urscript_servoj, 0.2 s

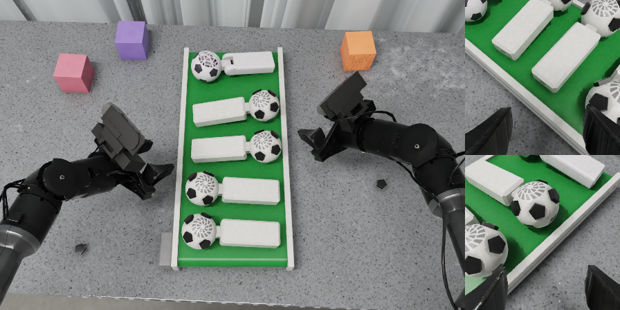R joints 6 91 -71 46 41 -61, 405 -137 126, 52 54 -66, 72 -69 0, 60. L joints -11 78 -55 -47 42 61, 328 151 128, 48 -58 -66, -74 -67 5, 58. Camera -1 0 850, 42 2 -91, 3 -100 -1
servoj([0.1106, 1.5889, -1.2417, 0.8114, 0.7157, -1.0641]) # right
rq_move(102) # right
servoj([-0.2006, 1.3610, -0.9654, -0.8236, 0.7266, 1.0630]) # left
rq_move(107) # left

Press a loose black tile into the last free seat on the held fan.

rq_move(101) # right
servoj([-0.2102, 1.3611, -0.9451, -0.7596, 0.6570, 1.0145]) # left
rq_move(106) # left
